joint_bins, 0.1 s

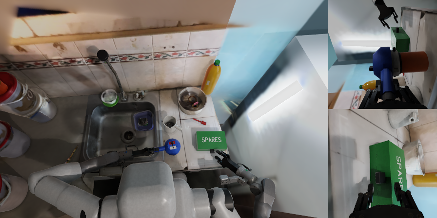R joints -67 26 50 -115 -24 -55 24, 220 -359 220, 73 53 -43, 53 -4 85, 41. L joints -70 64 118 -117 44 -15 35, 264 -7 276, 10 -100 -1, -1 1 -100, 24. Camera 42 -45 1238, 45 -2 -89, -8 -100 -2

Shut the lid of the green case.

128 128 128 128 128 128 128 150 128 128 128 128 128 128 128 0
